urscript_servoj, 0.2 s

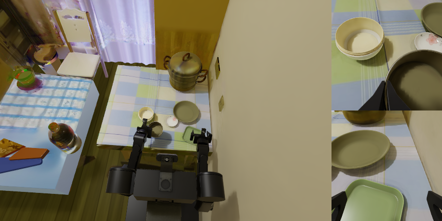R joints 2 5 -2 -112 -5 -1 43, 442 -230 100, 92 0 -39, -1 -100 -1, 99. L joints 7 -5 -10 116 8 4 -67, 442 143 128, 80 -18 -58, -18 -98 6, 3. Camera -175 12 1317, 54 1 -84, 6 -100 3
servoj([0.0342, 0.0804, -0.0359, -1.9534, -0.0925, -0.0147, 0.7486]) # right
rq_move(2) # right
servoj([0.1202, -0.0843, -0.1788, 2.0217, 0.1430, 0.0686, -1.1660]) # left
rq_move(248) # left

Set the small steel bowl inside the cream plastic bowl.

servoj([0.0309, 0.0788, -0.0342, -1.9572, -0.0903, -0.0159, 0.7556]) # right
servoj([0.2011, -0.1149, -0.1455, 1.9210, 0.1924, 0.0478, -1.1662]) # left
rq_move(255) # left
